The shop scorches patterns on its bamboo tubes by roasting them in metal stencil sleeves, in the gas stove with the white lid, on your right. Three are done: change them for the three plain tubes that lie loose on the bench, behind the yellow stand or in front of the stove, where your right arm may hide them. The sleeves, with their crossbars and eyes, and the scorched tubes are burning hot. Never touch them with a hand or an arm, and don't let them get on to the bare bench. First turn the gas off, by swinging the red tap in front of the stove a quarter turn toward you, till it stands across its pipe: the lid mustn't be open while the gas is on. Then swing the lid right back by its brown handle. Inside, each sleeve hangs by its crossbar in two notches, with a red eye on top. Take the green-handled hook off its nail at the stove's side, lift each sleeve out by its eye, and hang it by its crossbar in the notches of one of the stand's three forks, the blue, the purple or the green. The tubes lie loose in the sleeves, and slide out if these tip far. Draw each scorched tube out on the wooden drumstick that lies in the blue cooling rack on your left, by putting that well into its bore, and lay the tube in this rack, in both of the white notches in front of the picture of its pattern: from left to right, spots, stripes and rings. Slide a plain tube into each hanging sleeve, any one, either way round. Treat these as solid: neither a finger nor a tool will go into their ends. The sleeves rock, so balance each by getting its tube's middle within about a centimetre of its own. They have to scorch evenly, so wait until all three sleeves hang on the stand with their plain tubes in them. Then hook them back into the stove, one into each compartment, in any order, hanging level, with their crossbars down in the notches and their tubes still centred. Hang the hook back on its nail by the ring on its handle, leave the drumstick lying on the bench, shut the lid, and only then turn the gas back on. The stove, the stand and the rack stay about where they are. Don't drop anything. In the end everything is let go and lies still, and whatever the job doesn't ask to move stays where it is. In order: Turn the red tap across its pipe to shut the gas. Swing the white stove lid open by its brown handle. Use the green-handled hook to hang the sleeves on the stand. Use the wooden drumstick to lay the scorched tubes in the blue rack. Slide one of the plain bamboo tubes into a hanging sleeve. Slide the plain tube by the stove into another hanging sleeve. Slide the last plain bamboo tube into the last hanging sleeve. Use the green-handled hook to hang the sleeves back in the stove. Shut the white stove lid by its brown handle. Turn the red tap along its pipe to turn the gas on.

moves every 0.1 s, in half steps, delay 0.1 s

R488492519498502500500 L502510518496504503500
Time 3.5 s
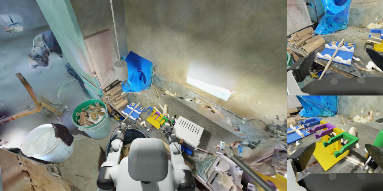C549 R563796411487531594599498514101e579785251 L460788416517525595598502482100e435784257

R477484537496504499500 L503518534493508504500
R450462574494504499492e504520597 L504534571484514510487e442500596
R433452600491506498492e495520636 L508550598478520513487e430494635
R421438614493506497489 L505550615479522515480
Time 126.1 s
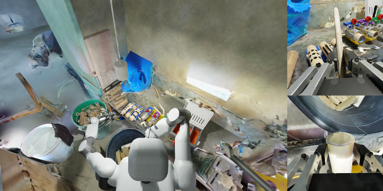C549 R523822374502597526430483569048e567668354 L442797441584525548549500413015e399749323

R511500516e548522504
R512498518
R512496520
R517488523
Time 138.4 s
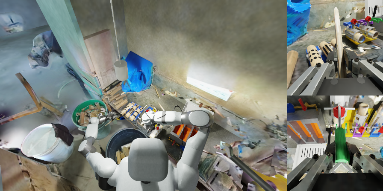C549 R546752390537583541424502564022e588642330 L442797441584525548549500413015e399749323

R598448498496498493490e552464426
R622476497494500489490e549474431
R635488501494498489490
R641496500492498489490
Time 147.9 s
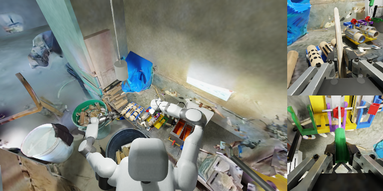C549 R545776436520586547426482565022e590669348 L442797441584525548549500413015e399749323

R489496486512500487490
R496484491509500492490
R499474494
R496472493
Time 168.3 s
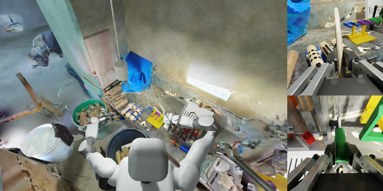C549 R587799417532583545418500558022e612675338 L442797441584525548549500413015e399749323

R522506526
R514510518
R508518509
R502514500
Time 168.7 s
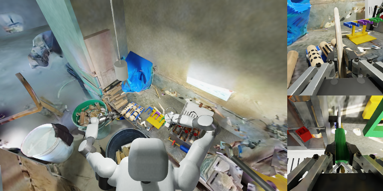C549 R590802421532583545418500558022e611676339 L442797441584525548549500413015e399749323

R502506500
hold
hold
R500500502500500500525 L513512485498494502490
R500500502500500500525 L528522470495488505490
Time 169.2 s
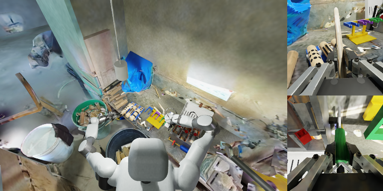C549 R590802421532583545419500558024e611677340 L442798442582526551552500415015e396748318

R500500500500500500521 L564544432488484513490
R500500498500500500506 L592554412487478517490
R491486487 L614560391485478515490
R483472475 L620562390483478516490
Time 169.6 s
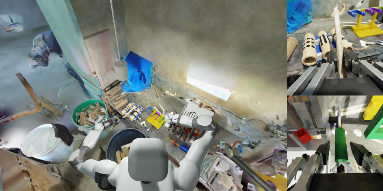C549 R590801420532583545419500558046e611675339 L454809429567540563569500427015e387749301

R474446462 L627560421483482516490
R470428455 L635556454483488516490
R490402471 L633546509484494511490e570574543
R518388486 L627536550487500509490e591574573
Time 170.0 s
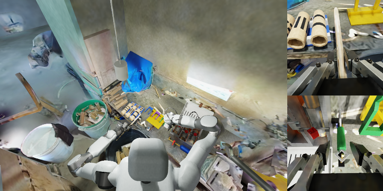C549 R586788412532584544419501558046e615669332 L478824420553557563576500435015e391755299

R535374499500500502500e551462422 L602520581493498506490
R541372500e551474422 L587518584495500505490
R549374510501500504500 L575516585
R556380515 L570514584
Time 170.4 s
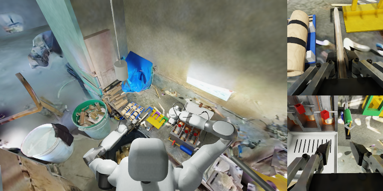C549 R595763411531585543418501557046e623662318 L497827436551561560576500435015e409764314

R579392525501500504500 L566514582
R592404530 L568514582
R612424538500504502500 L558518572
R617442541 L547524560
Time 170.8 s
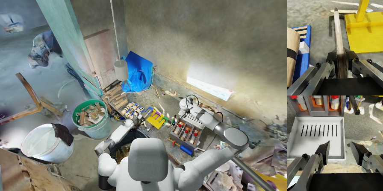C549 R612744417529586542417500556046e628660309 L511830452552561560576500435015e424765328

R623454544498504502500 L522532536
R626458546 L510530516
R628462545498506502500e504522518 L499522504
R623466542e498520529 L502506500
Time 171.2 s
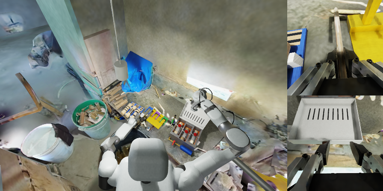C549 R636736426528587540417501556046e629662309 L514835456551561561577500436015e433764333

R598486541
R577502537500502502500
R544522524
R533526512
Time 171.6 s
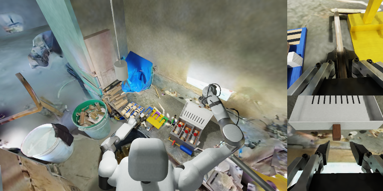C549 R652735433527587541418499557046e627664314 L514835457551561561577500436015e433764333

R511520506
R502508502
hold
hold
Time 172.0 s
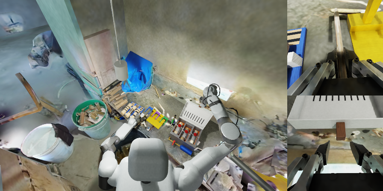C549 R653738434527587540418499557046e627665316 L514835456551561561577500436015e433764333

hold
L502500500500500500517
L502500500500500500516
L500500500500500500514
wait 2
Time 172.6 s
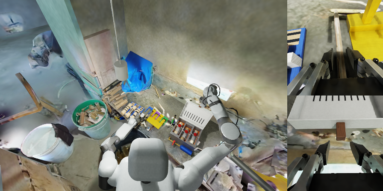C549 R653738434527588540418499557046e627665316 L515835456551561560576500436030e432764333

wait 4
L492482491
L484462483
L467422468
L459394451
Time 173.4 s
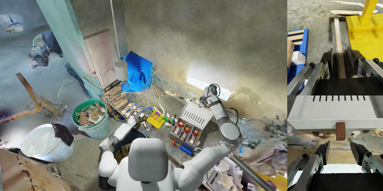C549 R653738434527588540418499557046e627665316 L511828452550563560577500436030e425764329

L444386446504500497507
L435396440504502497507
L412418439502500500516
L402428441502500500513e394446440
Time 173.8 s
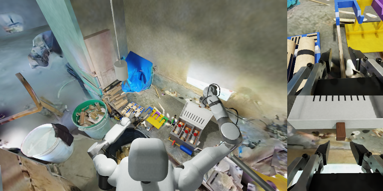C549 R653738434527588540418499557046e627665316 L496809440551562560577499436040e406759319

L405440444502500500517e401436445
L410446451502500502511
L443464463500502502510
L465474477502502500505
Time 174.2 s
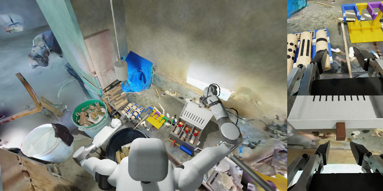C549 R653738434527588540418499557046e627665316 L478798431551561561577500436058e390750309

L487488488
L493498497e490484500
Le493486506
L496500501
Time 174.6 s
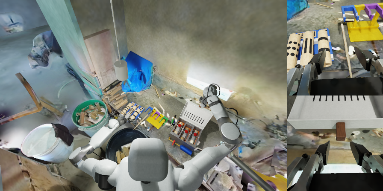C549 R653738434527588540418499557046e627665316 L477797429552561560576500435060e387746307

hold
L496498501
L496498503
hold
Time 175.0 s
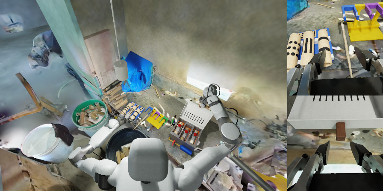C549 R653738434527588540418499557046e627665316 L477797429552561560576500435060e387746307

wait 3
R506516509500500500495
R510534516500500500495
R515550521498502500493
R515556525
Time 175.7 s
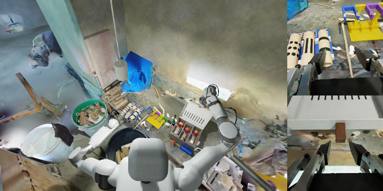C549 R654743437527588540418500557040e626667319 L477797429551561561576500435060e387746307

R515548523
R516540517
R510518510502500500494
R505504503500500500494e495496503
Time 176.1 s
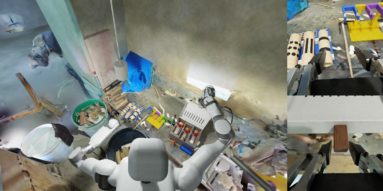C549 R657751441528588540418500557036e624670324 L477797429551561561576500435060e387746307

R500498500500500500489e494492501
R502496500500500498489
R502500500500502500489
R502500500500500500489
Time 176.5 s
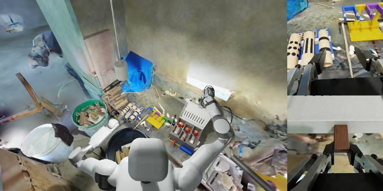C549 R657751441528588539418500557024e623670324 L477797429551561561576500435060e387746307

R502500500500500500489
R502500500500500500494
R502500500500500500494
R502500500500500500494
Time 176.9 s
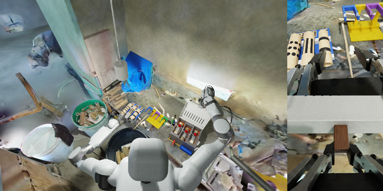C549 R657751441528588539418500557024e623669324 L477797429551561561576500435060e387746307

R502500500500500500504
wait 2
R494496489
R485492479
R468486453
R454482434
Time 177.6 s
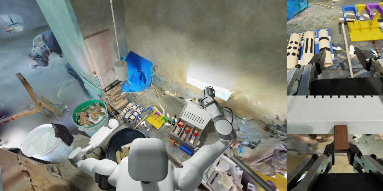C549 R654749436528587540418500558024e626668319 L477797429551561561576500435060e387746307

R445486423
R445492421498500502500
R443500420
R443506420
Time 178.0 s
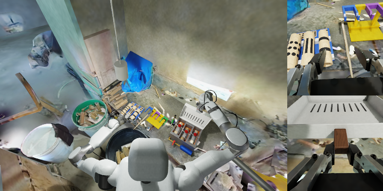C549 R643747421528588540419499558024e633666305 L477797429551561561576500435060e387746307

R442514418
R442520418
R440530418
R443536420494498501500
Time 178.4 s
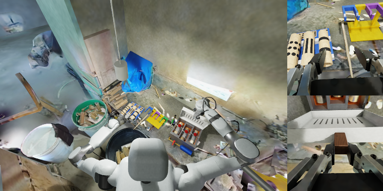C549 R632749406528587540419499558024e638669294 L477797429551561561576500435060e387746307

R443544422495498503500
R443550424
R443556424
R444562426
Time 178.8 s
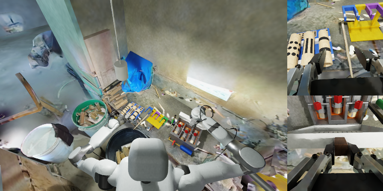C549 R623757392528588539419500558024e642675286 L477797429551561561576500435060e387746307

R449568429
R449570433
R453574438495498503500e504516491
R455578440495498503500e502510498
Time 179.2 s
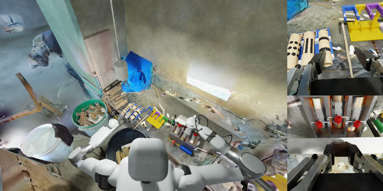C549 R614770379527589538419500558024e645682282 L477797429551561561576500435060e387746307

R460578447
R461582449
R464586454
R467588458
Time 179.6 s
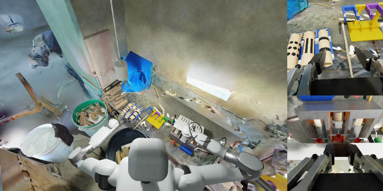C549 R608786371527589538419500558024e645683285 L477797429551561561576500435060e387746307

R470590463496498503500
R473592467495498503500
R478584474
R482572481e492518549
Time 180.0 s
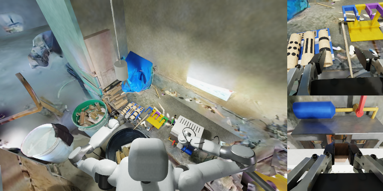C549 R604804365526589537419500558024e643683294 L477797429551561561576500435060e387746307

R485550487e496518531
R488532490
R491514494
R491504496
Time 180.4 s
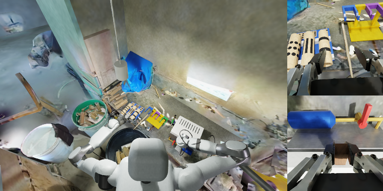C549 R603811364526589536418500558024e642685300 L477797429551561561576500435060e387746307

R491502498
R491502498
R491500498
R491498498
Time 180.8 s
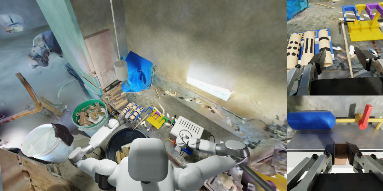C549 R603811364526589536418501558024e642685300 L477797429551561561576500435060e387746307

R491498498
R491500498
R491500498
R491498498
R491498498
R491500498
R491500498
R491498498498500502514
R491498498498500502514
R496498501500498502511
hold
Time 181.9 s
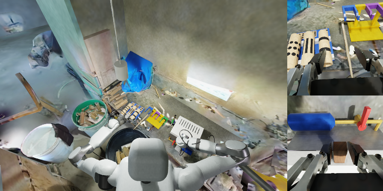C549 R602811364525590536418500557037e642685300 L477797429551561561576500435060e387746307

hold
hold
hold
R484496483
R471492467
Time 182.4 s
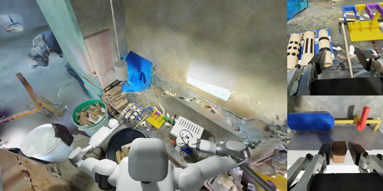C549 R602811363525590536418500558038e641685301 L477797429551561561576500435060e387746307

R450498467500500500487
R439506474500500500487
R450528506496498491474
R468548533490498484481
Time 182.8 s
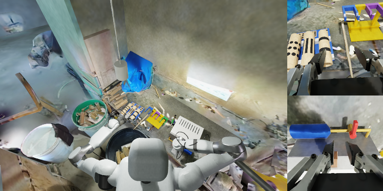C549 R592812358528590535419502558019e636686311 L477797429551561561576500435060e387746307

R488544543492498481481e446540597
R506534538494500483491e465544558
R504522518496500493500
R500506508
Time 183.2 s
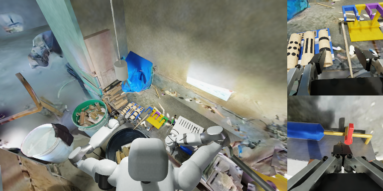C549 R591819365537588531419514557000e628690328 L477797429551561561576500435060e387746307

hold
hold
R498514500
R498526500
R493530497
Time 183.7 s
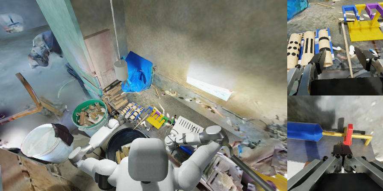C549 R591822365536588531419514557000e627693329 L477797429551561561576500435060e387746307

R489528496e499538506
R478516494e501536504
R473508489
R467500501
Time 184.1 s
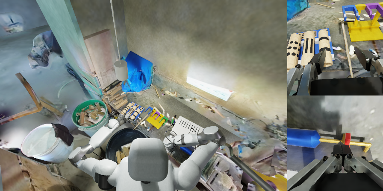C549 R588825364537588531419514557000e625698331 L477797429551561561576500435060e387746307

R469500506
R471500518e490518512
R477500527e493520507
R484500532
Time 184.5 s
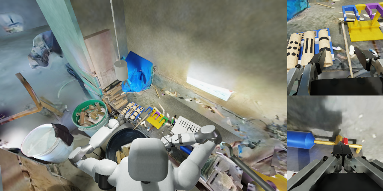C549 R582825366537588531419514557000e623700334 L477797429551561561576500435060e387746307

R489500535
R495500534
R497500535
R498498529
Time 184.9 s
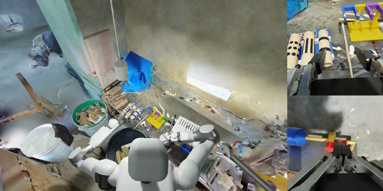C549 R581825372537588530419514557000e621701336 L477797429551561561576500435060e387746307

R499498527
R499498516
R498498511
R497498507
